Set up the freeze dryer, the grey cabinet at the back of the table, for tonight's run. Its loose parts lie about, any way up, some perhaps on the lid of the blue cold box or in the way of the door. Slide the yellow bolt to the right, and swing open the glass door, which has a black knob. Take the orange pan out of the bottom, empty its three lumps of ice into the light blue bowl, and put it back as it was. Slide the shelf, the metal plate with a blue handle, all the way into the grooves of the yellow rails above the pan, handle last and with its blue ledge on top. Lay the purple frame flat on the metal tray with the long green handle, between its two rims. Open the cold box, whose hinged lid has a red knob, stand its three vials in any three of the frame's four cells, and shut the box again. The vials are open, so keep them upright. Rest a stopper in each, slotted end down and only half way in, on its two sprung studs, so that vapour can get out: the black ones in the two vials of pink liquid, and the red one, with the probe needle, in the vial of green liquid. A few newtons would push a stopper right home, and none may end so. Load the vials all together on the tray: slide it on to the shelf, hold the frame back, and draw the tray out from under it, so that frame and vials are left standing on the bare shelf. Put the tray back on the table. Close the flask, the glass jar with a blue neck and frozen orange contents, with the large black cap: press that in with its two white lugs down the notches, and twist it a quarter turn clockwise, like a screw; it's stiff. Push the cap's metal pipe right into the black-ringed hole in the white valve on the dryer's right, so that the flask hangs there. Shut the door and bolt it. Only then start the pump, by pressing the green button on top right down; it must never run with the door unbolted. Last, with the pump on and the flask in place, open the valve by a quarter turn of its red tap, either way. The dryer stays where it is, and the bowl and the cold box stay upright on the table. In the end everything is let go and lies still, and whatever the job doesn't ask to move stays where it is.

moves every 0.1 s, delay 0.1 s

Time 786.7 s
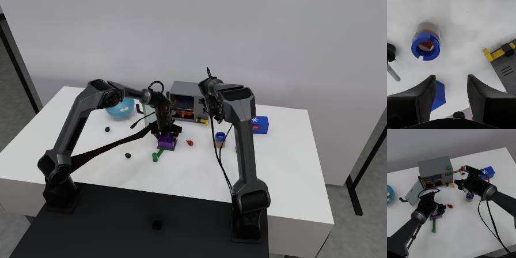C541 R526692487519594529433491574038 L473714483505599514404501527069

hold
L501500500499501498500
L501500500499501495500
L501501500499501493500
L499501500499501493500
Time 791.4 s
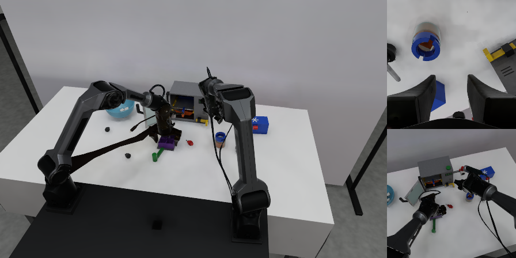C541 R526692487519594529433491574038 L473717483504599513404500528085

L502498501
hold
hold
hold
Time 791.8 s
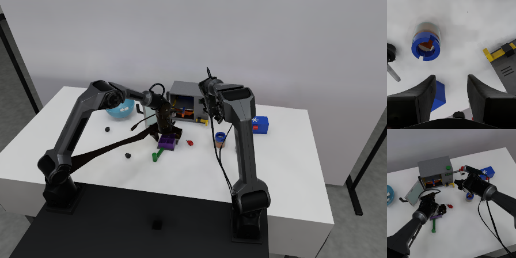C541 R526692487519594529433491574038 L473716483505599514404500528085

hold
hold
hold
R512503501499494501500 L499490498
R524506502498488501500 L498478497
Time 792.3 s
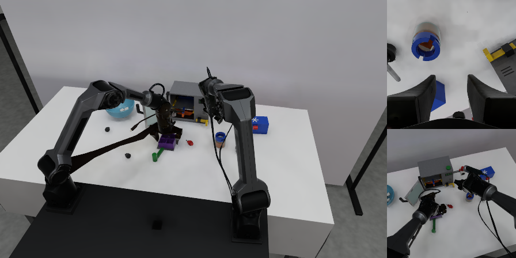C541 R527692487519594529433491574038 L473716484505599514404501528085

R535510502497482501500 L498471496
R538511504498479502500 L496470493
R538509505501477502500 L496482492498501503500
R537509506503477501500 L497491493498501502500
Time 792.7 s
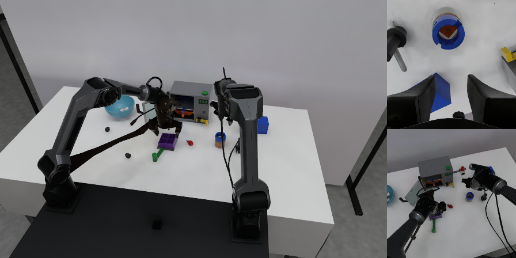C541 R541696487513595527420494560038 L473706484506599516404502526086

R537510506505477499500 L499498495498501502500
R538509507506478498500 L499500496
R538509507507478496500 L499500496
R537510507507480495500 L500500496
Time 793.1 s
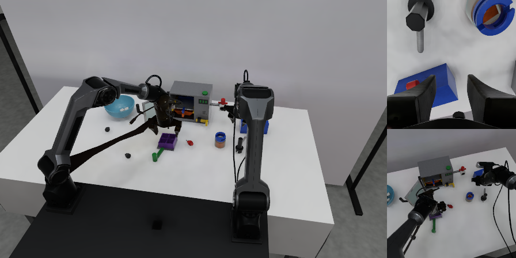C541 R555699488506594533408493538038 L473706483506599515404502526086

R525508505506486496500 L500500497
R521507505506488496500 L500500498
R519506504505490496500
R518506505505490495500
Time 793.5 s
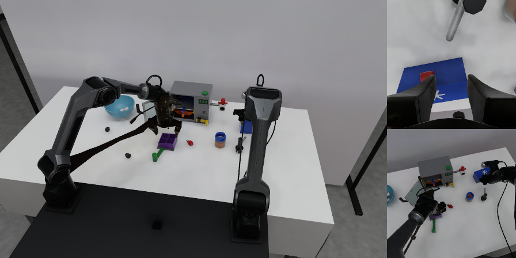C541 R563701490505592538403495523038 L473706483505599514404501527086

R517505504505492496500
R511504503504494497500
R509503503503495498500
R508503503503496498500
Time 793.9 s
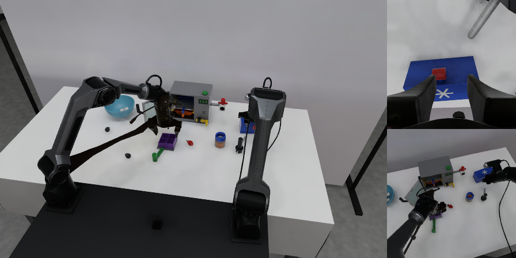C541 R568703490505591541401498515038 L473706483505599514404501527086

R508502503503497497500
R509502503504497497500
R509502503504497497500
R509503502503497497500
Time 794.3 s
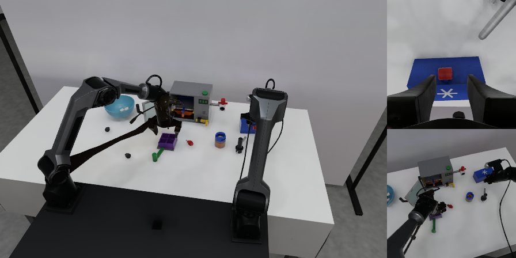C541 R571703491505590543401500511038 L473706483505599514404501527086

R506502502502498498500
R503501502
R501500502
R501499502
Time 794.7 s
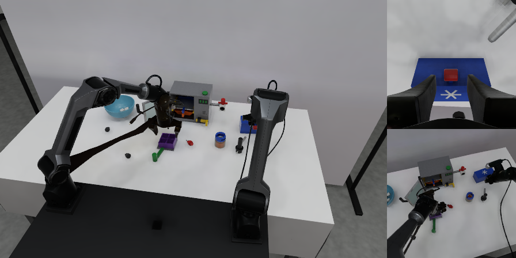C541 R572704491506590544400502509038 L473706483505599514404501527086

R501499502
R501499502
R501500502
hold
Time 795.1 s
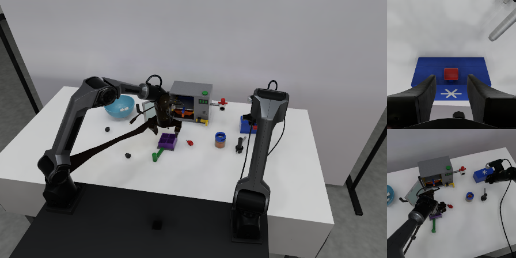C541 R572704491506589545400502509038 L473706483505599514404501527086

hold
hold
hold
hold
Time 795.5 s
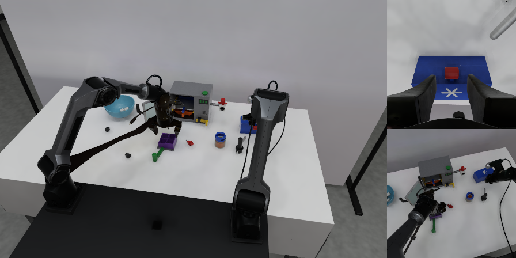C541 R573704491506589545400502509038 L473706483505599514404501527086

hold
R499506504
R499511506
R499512508
R499509510
R499505511
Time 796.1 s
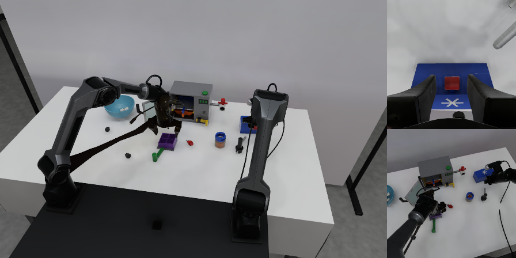C541 R573709492506590543400502510038 L473706483505599514404501527086

R498503510
R498501509
R498502509
R497502509
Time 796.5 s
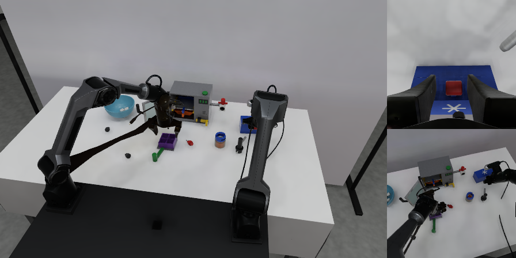C541 R573711493506590544401502510038 L473706483505599514404501527086

R497503509
R497500508
R497498507
R497496506
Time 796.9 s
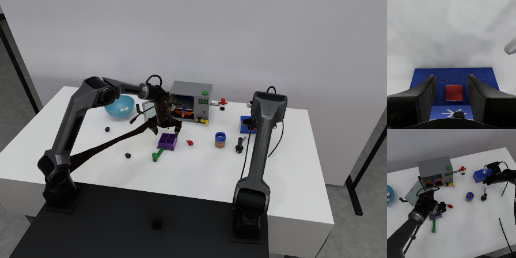C541 R573713494506590544401502510038 L473706483505599514404501527086

R497496506
R497496505
R497496505
R497496504502499500495
R498497503501499500495
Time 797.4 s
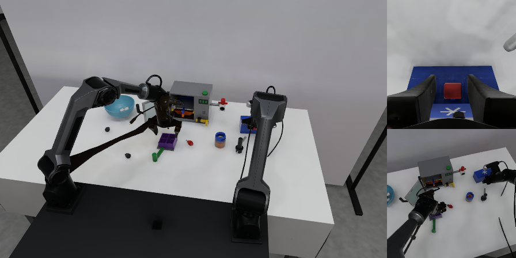C541 R573713495506589545400502510036 L473706483505599514404501527086

R500498502501500500492
R500499500500500500492
R500500499500500500492
R500500500500500500492
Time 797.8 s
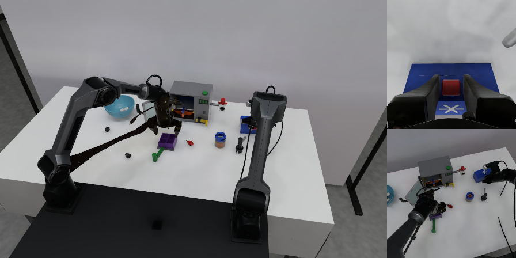C541 R573712495506589545400502509025 L473706483505599514404501527086

R500500499500500500492
R500500499500500500492
R500500499500500500492
R500500499500500500495
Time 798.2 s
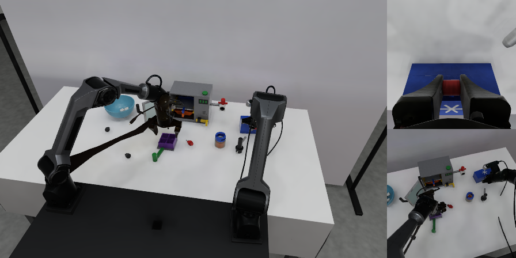C541 R573712495506589545400502509020 L473706483505599514404501527086

R500500499500500500495
R500500500500500500506
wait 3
R500492503
R501484507
R501478511
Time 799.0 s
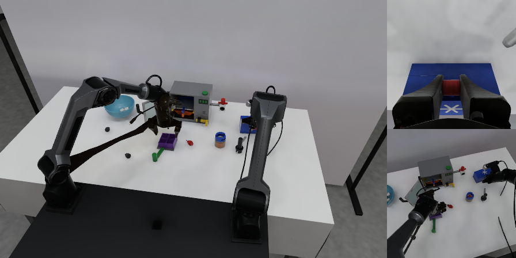C541 R573712496506589545400502509020 L473706483505599514404501527086

R501474515
R501473519
R501474521
R501478522
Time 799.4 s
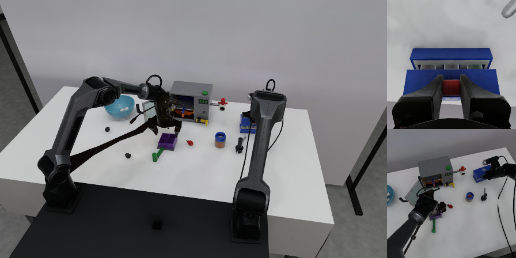C541 R573704501506589546400502509020 L473706483505599514404501527086

R501484520
R501488521
R501489522
R501494519
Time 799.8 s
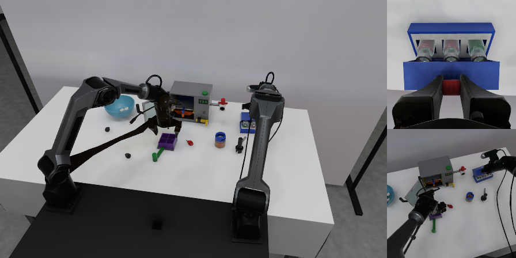C541 R574700509506589546400502509020 L473706483505599514404501527086

R501499515
R501501512
R501502511
R501503510
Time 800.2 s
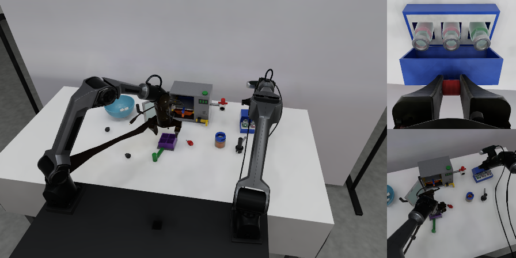C541 R574699514506588547400502509020 L473706483505599514404501527086

R501504509
R501504509
R501505509
R500505505
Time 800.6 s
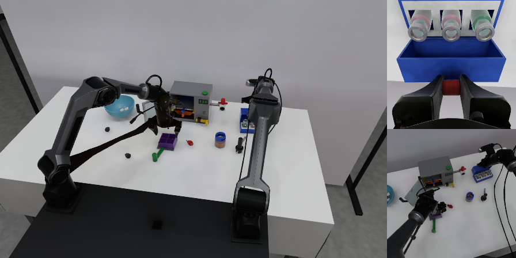C541 R574700518506588547400502509020 L473706483505599514404501527086

R500505504
R500505504
R501505504
R500505504
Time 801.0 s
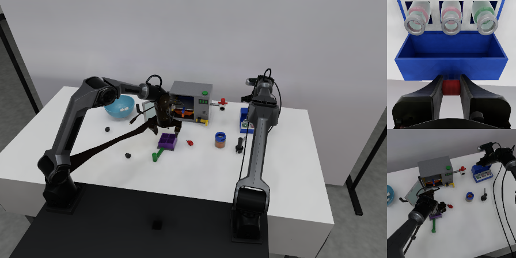C541 R574700520506588547400502509020 L473706483505599514404501527086

R501506505
R501505504
R500505501
R500504499
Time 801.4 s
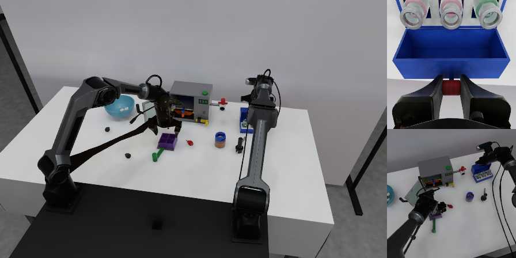C541 R574701522505588547400502509020 L473706483505599514404501527086

R500503498
R500503498
R500503497
R500503497
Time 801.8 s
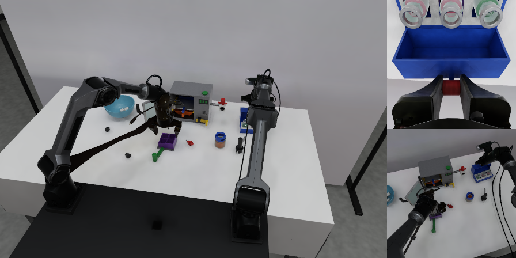C541 R574701523506588547400502509020 L473706483505599514404501527086

R500503497
R500503498
R500503498
R500502498
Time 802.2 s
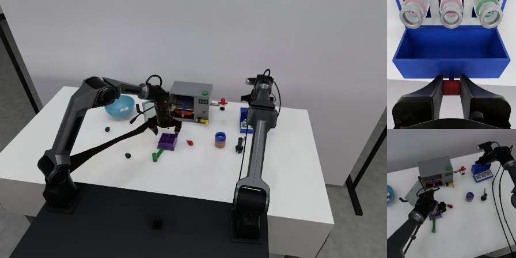C541 R574701523506589546400502510020 L473706483505599514404501527086

R500502498
R500502498
R500502498
R500502499
R500502499
R500502499
hold
R500501500500500500522
R500501500500500500522
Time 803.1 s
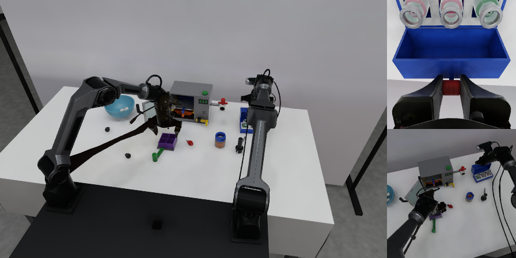C541 R574702522506589545400501510028 L473706483505599514404501527086

R500501500500500500514
R501497502
R501497502
R501498502
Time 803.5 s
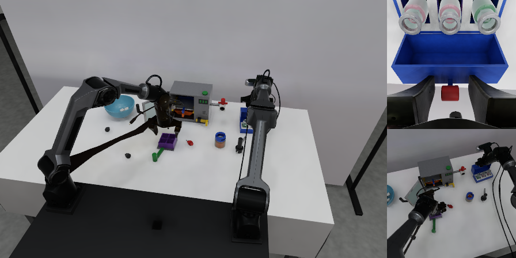C541 R574702521505590544400501509041 L473706483505599514404501527086

R501498502
R501497502
R501497501
R501498501
R500498501
R500498501
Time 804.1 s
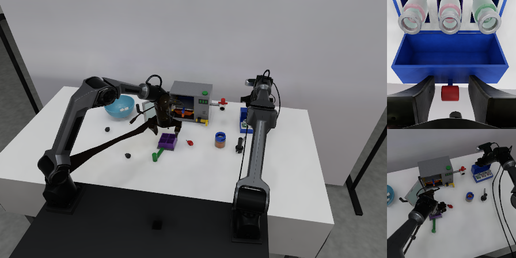C541 R574702522506589545400501509041 L473706483505599514404501527086

R500498501
R500498501
R500498501
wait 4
R500490495 L500508501
R500482490 L500516502
R500477488 L500522503
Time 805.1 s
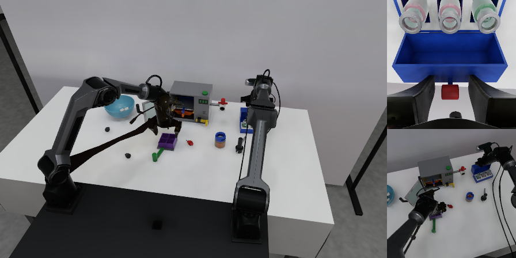C541 R574701520505590544400501510041 L473707482504599513404500527086

R500475489 L500525505
R501484493 L499522507
R502493496 L498519507
R502500498 L495513506
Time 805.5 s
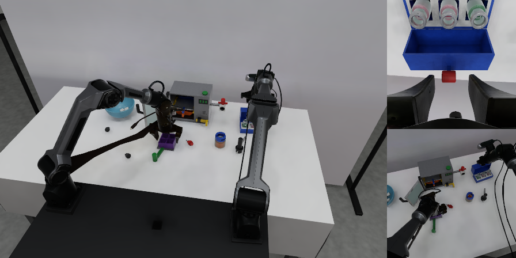C541 R573694518506589545400502509041 L473714482504599513404501528086

R502502498 L493507506
R503501499 L491504505
R502499500 L491503505
R502499500 L493502504
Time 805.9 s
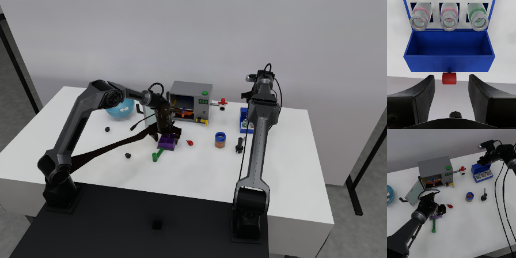C541 R574694518506589544400502509041 L472716483504599512404501527086

L496500504
L497499504
L498499504
L500496503
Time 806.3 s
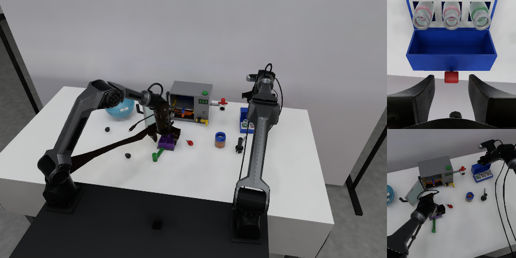C541 R574694518506589545400502509041 L471717483504599512404501527086

L502492501
L502485499
L501481498
L499480498
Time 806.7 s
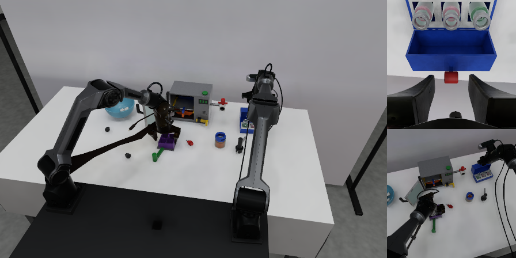C541 R574694518506589545400502509041 L472714484506599514404502527086

L498485496
L498488495
L499489495
L499489495
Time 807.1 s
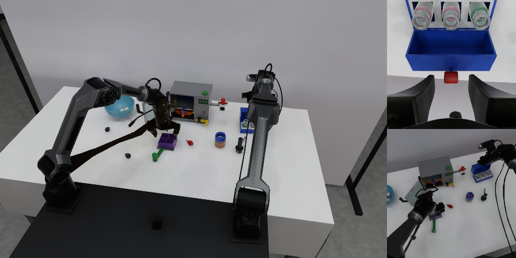C541 R574694518506589545400502509041 L471710484506599515404502527086

L499489495
L500489494
L501490495
L501493495
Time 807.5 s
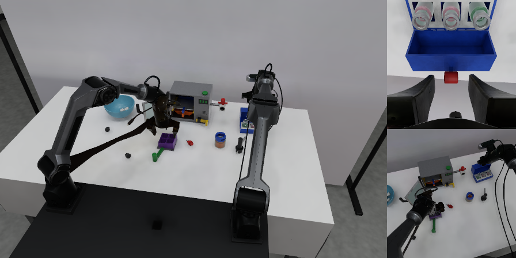C541 R574694518506589545400502509041 L471707484505599515404501527086

L501495496
L502496496
L502497496
L502497496
L502497496
L502497497
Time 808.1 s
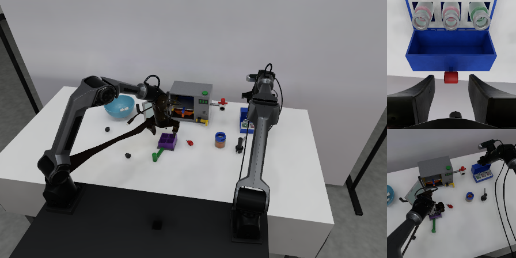C541 R574694518506589545400502509041 L471706483505599514404501527086

L501498498
hold
hold
hold
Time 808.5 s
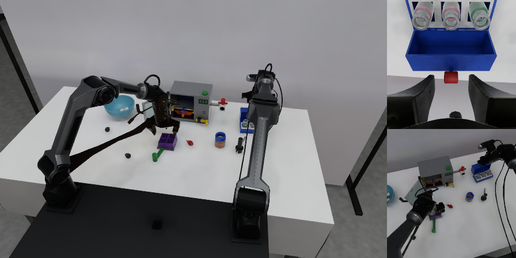C541 R574694518506589545400502509041 L471706483505599514404501527086

hold
L503506502
L505513503
L505520503
L503526501
L503520502
L503518503
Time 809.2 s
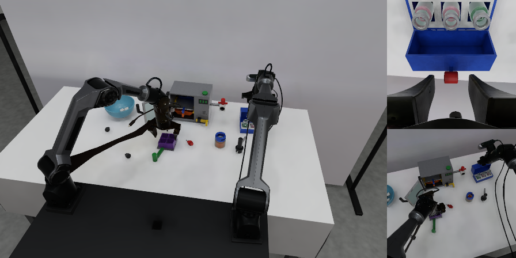C541 R574694518506589545400502509041 L472711483504599513404500528086

L503516504
L503516504
L502514504
L499512504
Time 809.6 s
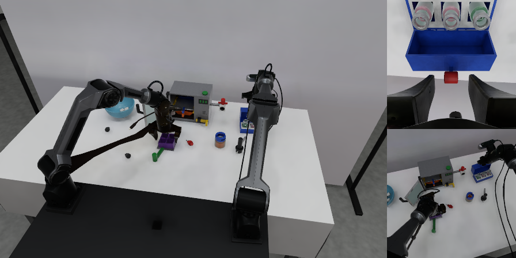C541 R574694518506589545400502509041 L472714483504599512404501528086

L497510505
L495508505
L492508504
L490508503
